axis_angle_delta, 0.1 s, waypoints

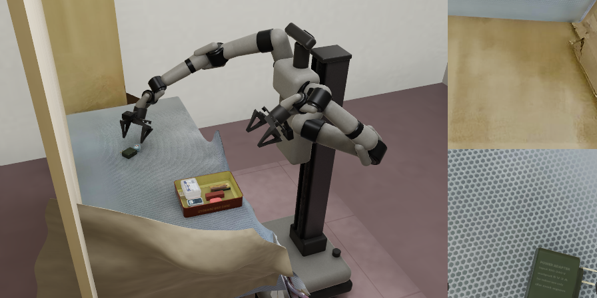R 615 -262 104, 41 39 -82, 74 -67 5, 84. L 279 261 358, 79 0 -62, -3 100 -4, 89. Camera 829 1504 1233, -28 -78 -56, -94 33 0

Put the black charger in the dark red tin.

right position: -0.5 -5.1 -1.0; rotation: 0.21 0.12 -0.97 10.8; gripper: 8.4
left gripper: 8.9
